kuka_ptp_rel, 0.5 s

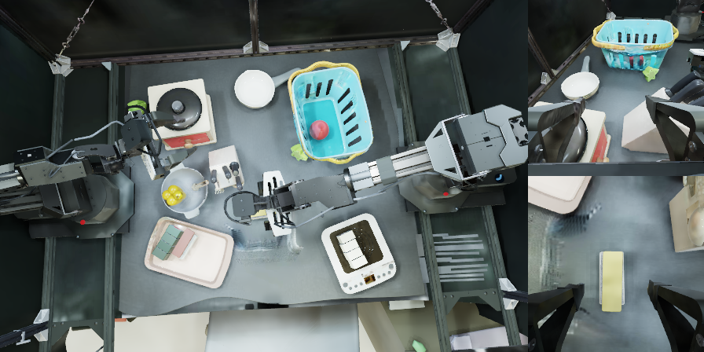R joints 8 16 12 -5 40 7, -58 8 65, -1 36 -93, 100 9 3, 65. L joints 19 -43 65 69 2 -65, 107 174 201, 33 -86 -40, -94 -32 -7, 64. Camera -143 11 908, 20 -1 -98, -7 -100 -1

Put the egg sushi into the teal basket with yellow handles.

R: PTP_REL {A1 0.03, A2 2.37, A3 1.24, A4 -0.49, A5 -3.63, A6 0.57}
